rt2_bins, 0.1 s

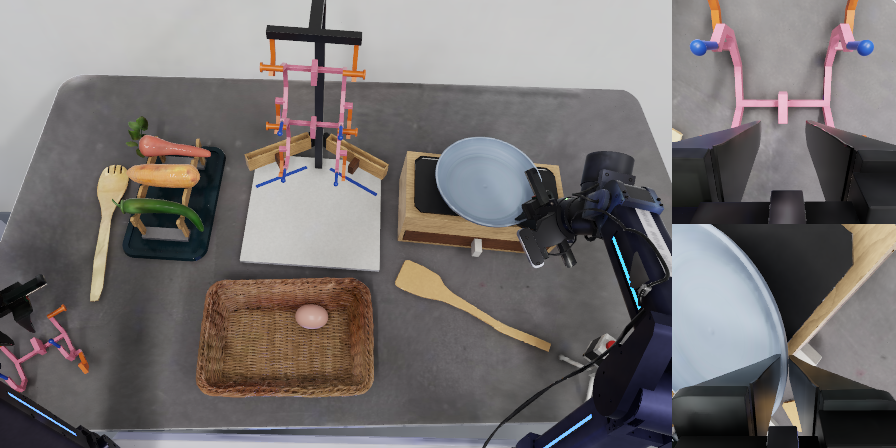R 413 -343 132, 41 25 -87, -75 -46 -49, 7. L 206 496 66, -17 -14 -98, -61 79 0, 30. Camera -3 5 860, 48 -3 -88, 2 -100 4

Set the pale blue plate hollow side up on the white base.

0 123 130 136 127 131 131 255 128 128 128 128 128 128 168
